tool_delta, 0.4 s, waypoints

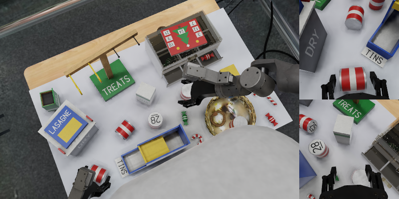R 109 904 276, -66 74 13, 19 -1 98, 62. L -169 971 22, 28 71 65, 92 0 -40, 72. Camera 1012, 0 96 27, 100 0 0

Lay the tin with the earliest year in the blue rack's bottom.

R573426532483489522501 L499499503500500500500
